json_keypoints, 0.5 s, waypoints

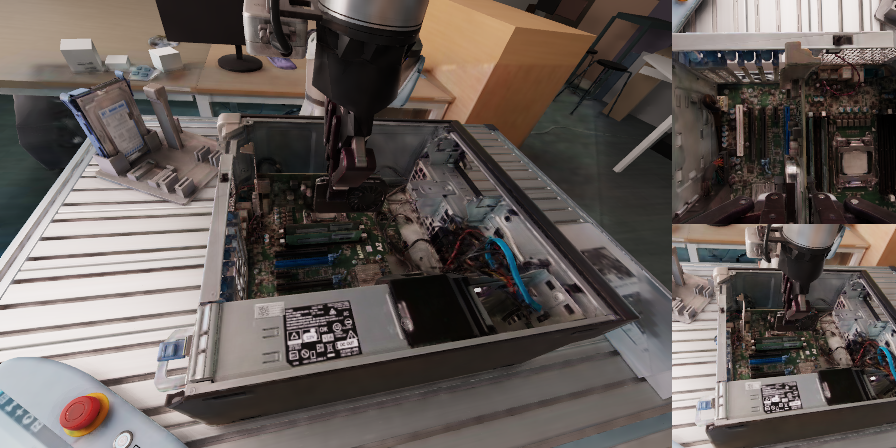R 456 -84 201, -4 -2 -100, -100 3 4, 16. Camera 693 -158 410, -63 23 -75, 20 97 13
{"arm": {"points": [460.7, -82.0, 321.1, 474.0, -84.9, 200.5, 437.8, -83.8, 202.0]}}

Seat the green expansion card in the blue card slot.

{"arm": {"points": [465.1, -89.3, 224.2, 470.1, -92.0, 103.9, 450.1, -91.3, 104.8]}}
